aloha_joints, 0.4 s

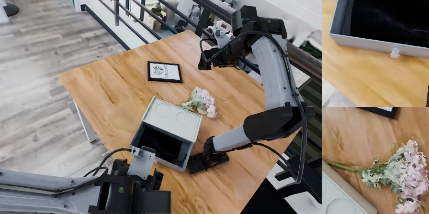R joints -12 78 98 -84 -7 -11, 277 -334 296, 45 2 -89, 1 -100 -2, 94. L joints -111 75 57 -57 -43 -71, 17 17 159, 57 -42 -71, -58 -82 2, 94. Camera -123 105 711, 50 -34 -80, -35 -92 18
[-1.939, 1.316, 1.001, -1.001, -0.752, -1.239, 1.00, -0.216, 1.353, 1.707, -1.469, -0.115, -0.196, 1.00]

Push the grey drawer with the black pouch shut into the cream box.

[-1.969, 1.445, 0.939, -0.747, -0.830, -1.151, 1.00, -0.216, 1.353, 1.707, -1.469, -0.115, -0.196, 1.00]
